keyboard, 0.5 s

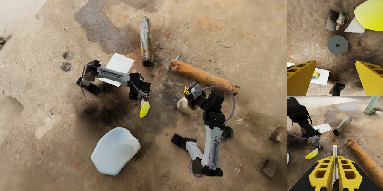R 242 811 227, -50 53 68, 79 -5 61, 7. L -66 1057 291, -4 100 2, -18 1 -98, 89. Camera 1139, 0 97 24, 100 0 0

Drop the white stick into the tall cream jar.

R> d61 r3 s12 i6 e3 j8 x7
